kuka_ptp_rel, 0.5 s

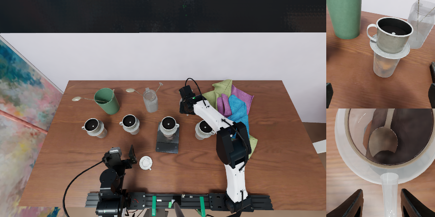R joints 24 131 103 -44 9 28, 485 -77 58, 36 -3 -93, -11 -99 -1, 38. L joints 2 0 7 -26 0 -8, 221 265 154, 94 6 -32, 10 -99 13, 94. Camera 72 57 848, 47 2 -88, 1 -100 -1

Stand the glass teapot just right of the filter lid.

R: PTP_REL {A1 0.08, A2 -0.01, A3 -0.09, A4 -0.03, A5 0.19, A6 0.03}
R: GRIP(37.8)
